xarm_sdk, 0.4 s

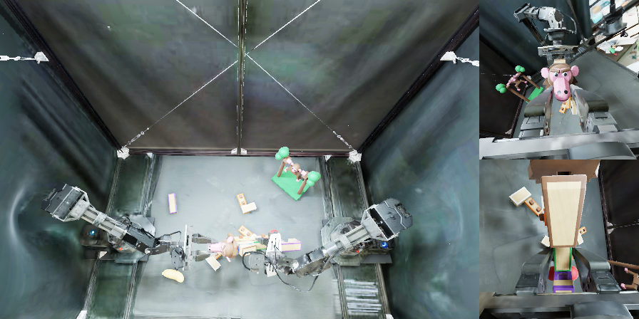R -45 -73 171, 46 54 -71, 86 -8 50, 31. L -68 82 240, 0 -99 -16, -86 8 -50, 29. Camera -223 8 1241, 45 -1 -89, 1 -100 2
right.set_servo_cartesian([-45.5, -73.4, 170.9, 144.8, -30.3, 104.5])
right.set_gripper_position(426)
left.set_servo_cartesian([-68.5, 82.4, 239.6, -107.9, -58.4, -164.7])
left.set_gripper_position(396)

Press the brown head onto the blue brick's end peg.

right.set_gripper_position(0)
left.set_servo_cartesian([-69.7, 78.2, 239.1, -108.5, -58.6, -163.7])
left.set_gripper_position(0)
